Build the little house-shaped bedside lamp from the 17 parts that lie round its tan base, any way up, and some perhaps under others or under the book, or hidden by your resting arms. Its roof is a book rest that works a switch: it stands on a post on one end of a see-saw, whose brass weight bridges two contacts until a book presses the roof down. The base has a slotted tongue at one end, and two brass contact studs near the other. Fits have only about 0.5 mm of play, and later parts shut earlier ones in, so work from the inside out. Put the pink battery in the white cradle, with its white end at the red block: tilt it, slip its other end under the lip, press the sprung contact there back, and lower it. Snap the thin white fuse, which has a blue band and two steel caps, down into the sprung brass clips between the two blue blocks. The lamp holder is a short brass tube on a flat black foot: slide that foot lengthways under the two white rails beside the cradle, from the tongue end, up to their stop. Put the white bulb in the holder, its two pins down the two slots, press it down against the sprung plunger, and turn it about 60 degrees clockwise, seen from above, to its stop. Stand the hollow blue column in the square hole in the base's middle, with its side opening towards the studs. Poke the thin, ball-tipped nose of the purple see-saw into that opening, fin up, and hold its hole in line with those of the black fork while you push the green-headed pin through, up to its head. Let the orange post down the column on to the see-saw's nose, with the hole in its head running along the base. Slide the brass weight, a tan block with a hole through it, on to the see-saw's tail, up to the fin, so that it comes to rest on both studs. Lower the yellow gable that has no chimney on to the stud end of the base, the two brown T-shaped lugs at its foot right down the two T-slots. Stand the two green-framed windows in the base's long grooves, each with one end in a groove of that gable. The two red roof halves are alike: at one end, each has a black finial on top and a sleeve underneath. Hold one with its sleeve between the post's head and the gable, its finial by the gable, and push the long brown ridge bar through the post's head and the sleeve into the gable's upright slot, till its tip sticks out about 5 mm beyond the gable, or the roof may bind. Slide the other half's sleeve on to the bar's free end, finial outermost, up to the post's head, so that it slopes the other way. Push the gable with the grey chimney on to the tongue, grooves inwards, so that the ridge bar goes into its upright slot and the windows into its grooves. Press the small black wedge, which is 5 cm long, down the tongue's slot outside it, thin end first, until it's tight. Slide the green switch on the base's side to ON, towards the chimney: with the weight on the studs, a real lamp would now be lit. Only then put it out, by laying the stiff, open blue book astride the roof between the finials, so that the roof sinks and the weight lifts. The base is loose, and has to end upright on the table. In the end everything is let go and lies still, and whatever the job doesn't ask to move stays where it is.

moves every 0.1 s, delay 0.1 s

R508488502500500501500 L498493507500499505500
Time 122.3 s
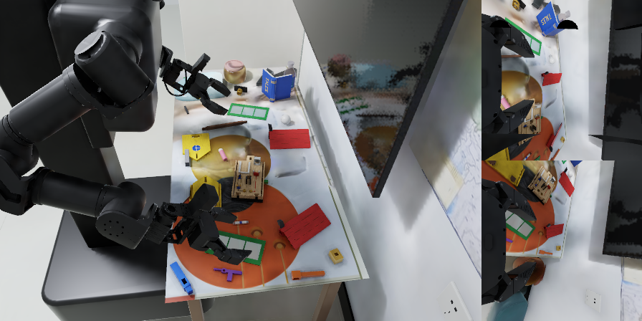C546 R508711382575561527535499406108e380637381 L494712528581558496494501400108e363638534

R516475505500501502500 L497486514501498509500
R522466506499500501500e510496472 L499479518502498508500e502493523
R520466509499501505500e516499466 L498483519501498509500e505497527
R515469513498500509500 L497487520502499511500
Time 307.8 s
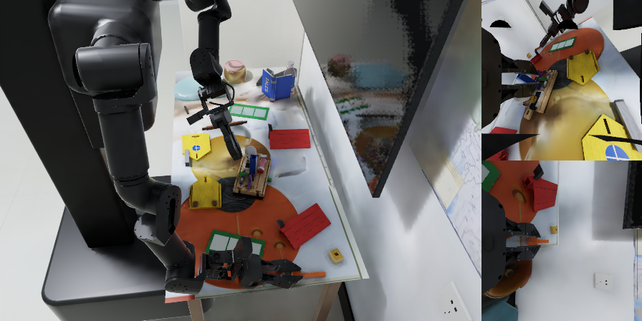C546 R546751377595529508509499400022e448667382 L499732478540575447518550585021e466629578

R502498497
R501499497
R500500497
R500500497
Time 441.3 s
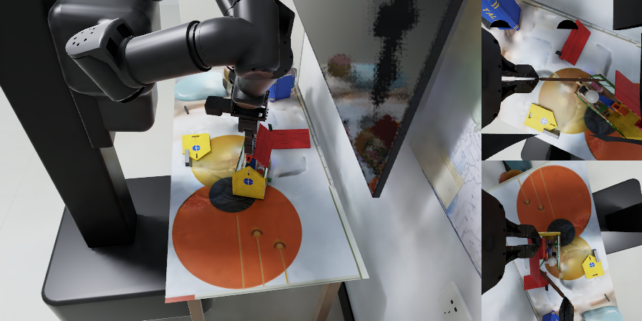C546 R509703457503599516519484597015e508573388 L502724536499600500410499456005e466604584

L522493497500518500496
L522494498501517500496
L523495498500517499496
L522495499500518499496
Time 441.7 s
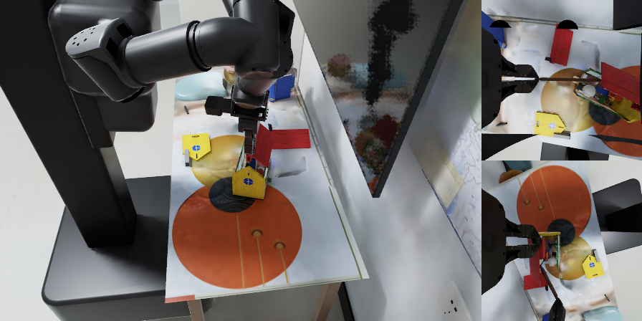C546 R509703457503599516519484597015e508573388 L511722535500600500402500481005e473600580

L513497501501510500496
L512497500501509500496
L514498499500511500496
L515497499500511499496
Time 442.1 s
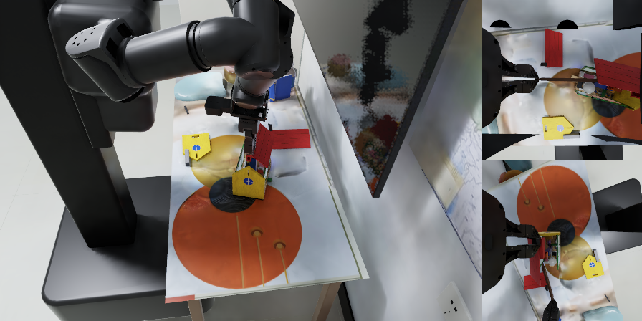C546 R509703457503599516519484597015e508573388 L518720534500600500400500501004e476597577

L508498501501506500496
L507500501501504500496
L508501500500505500496
L508501500500506500496
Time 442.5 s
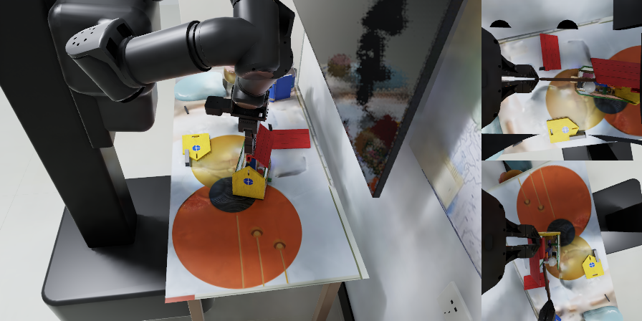C546 R509703457503599516519484597015e508573388 L521720533500600500400500509004e478596575

L507502500500506500496
L506502500500506500496
L506502500501505500496
L504502500501503500496
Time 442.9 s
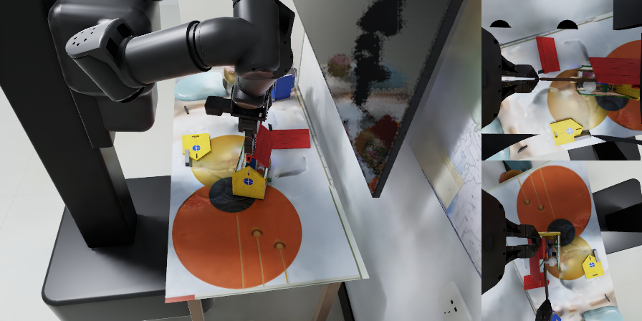C546 R509703457503599516519484597015e508573388 L523721533500600500401500517004e480596574

L502501500
hold
hold
hold
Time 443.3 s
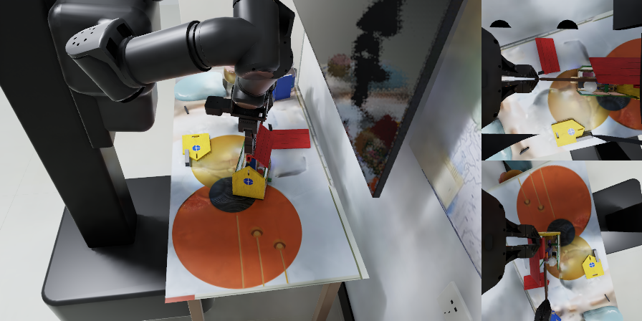C546 R509703457503599516519484597015e508573388 L524721533500600500402500519004e481596573

R501502499
R503504498
R503506498
R502507497499500501490
R500507498
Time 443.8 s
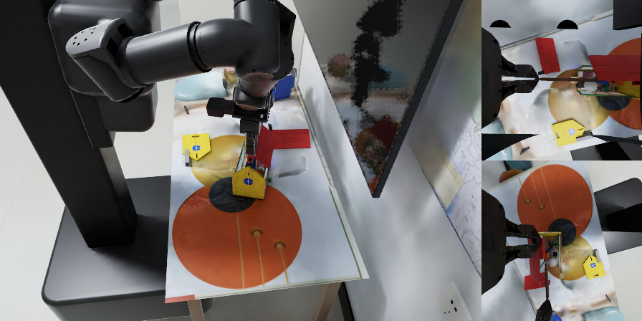C546 R510704457503599516519483597015e508573388 L524721533500600501402500519004e481596573

R499506499
R498506499
R499506499
R500504499
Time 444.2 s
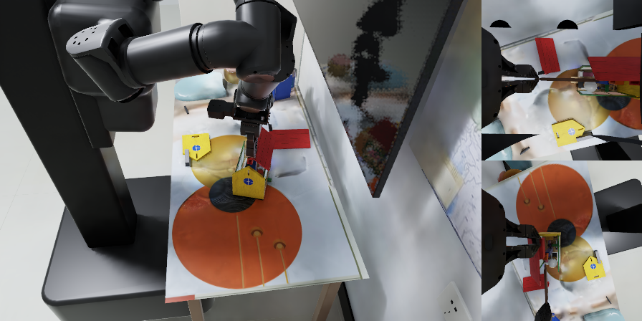C546 R510706457502599516518484597015e509575389 L524721533500600501402500519004e481596573

R500502499
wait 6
R500502500 L499499498
R500504500 L498499496
R500505500 L497498494
R500505501 L498497493501500499496
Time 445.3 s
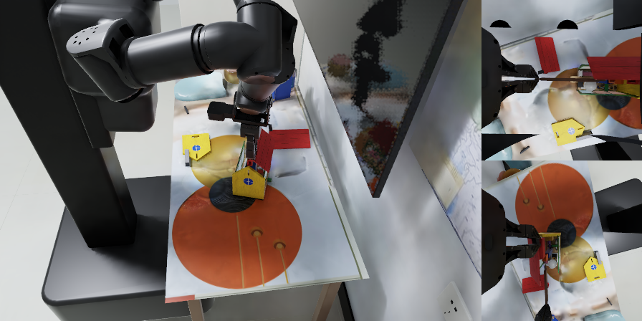C546 R510707457502599516518484597015e509576389 L523721533499600501402499519004e481596573

R500506501 L499496493
R500507500 L500495493
R500508499 L501497494
R500508499 L501498494
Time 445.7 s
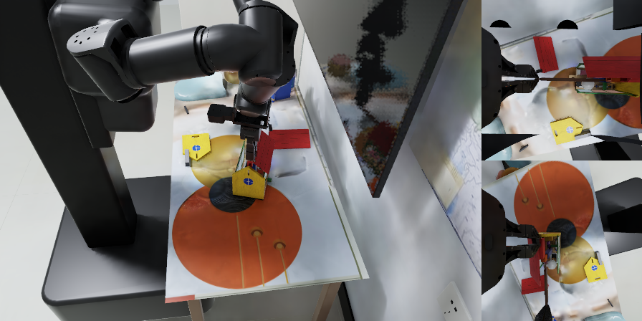C546 R510710457502599516518484597015e510578390 L522720531500600502402499519004e481596572

R500505500 L501498496
R500505500 L500499496
R500506500 L500499495
R500505500 L500499495
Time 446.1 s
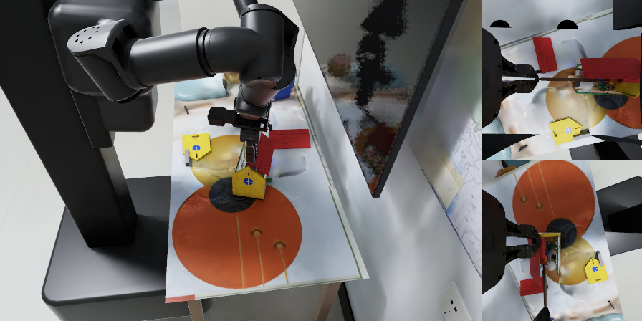C546 R510712457502599516518484597015e511579391 L522720530500600502402500519004e482596572

R500504500 L500499497
R501504500 L501499498
R500504500
R500504500e501507496
